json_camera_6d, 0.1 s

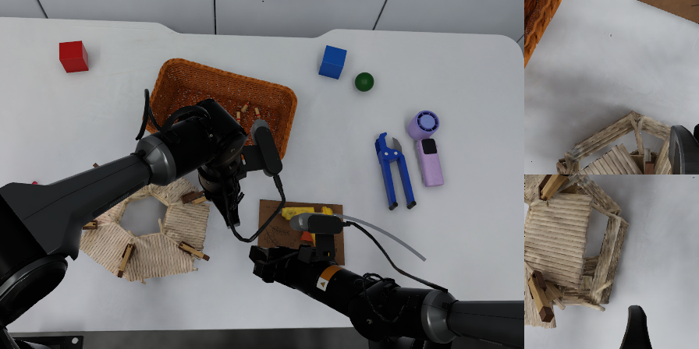R 12 131 741, -61 -18 77, 76 12 64, 50. L -68 27 744, -5 33 94, 30 90 -30, 6. Camera 862, 7 -38 -92
{"right": {"position": [0.012, 0.131, 0.741], "rotation": [0.207, -0.976, -0.066, 0.762, 0.119, 0.637], "gripper": 0.050}, "left": {"position": [-0.068, 0.027, 0.744], "rotation": [0.952, -0.271, 0.143, 0.303, 0.904, -0.301], "gripper": 0.006}}

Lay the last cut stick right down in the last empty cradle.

{"right": {"position": [0.012, 0.131, 0.741], "rotation": [0.207, -0.976, -0.065, 0.762, 0.119, 0.637], "gripper": 0.050}, "left": {"position": [-0.074, 0.016, 0.735], "rotation": [0.947, -0.300, 0.119, 0.322, 0.893, -0.313], "gripper": 0.000}}
